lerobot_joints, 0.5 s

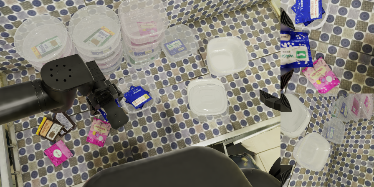R joints 37 -9 -57 -140 -3 43 73, 254 -450 206, 74 29 -61, 37 -93 1, 94. L joints 90 150 66 -107 -12 5 -67, 364 48 93, 0 0 -100, -25 97 0, 72. Camera 138 -1 847, 29 -9 -95, -30 -95 0
{"right_j1.pos": 37.0, "right_j2.pos": -8.5, "right_j3.pos": -57.4, "right_j4.pos": -139.8, "right_j5.pos": -2.7, "right_j6.pos": 42.7, "right_j7.pos": 72.6, "right_grip.pos": 100, "left_j1.pos": 90.2, "left_j2.pos": 149.6, "left_j3.pos": 65.9, "left_j4.pos": -107.5, "left_j5.pos": -11.5, "left_j6.pos": 4.7, "left_j7.pos": -66.6, "left_grip.pos": 77}

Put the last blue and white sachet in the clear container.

{"right_j1.pos": 37.0, "right_j2.pos": -8.5, "right_j3.pos": -57.4, "right_j4.pos": -139.8, "right_j5.pos": -2.7, "right_j6.pos": 42.7, "right_j7.pos": 72.6, "right_grip.pos": 100, "left_j1.pos": 92.3, "left_j2.pos": 171.4, "left_j3.pos": 68.7, "left_j4.pos": -84.2, "left_j5.pos": -7.9, "left_j6.pos": -5.2, "left_j7.pos": -67.3, "left_grip.pos": 70}
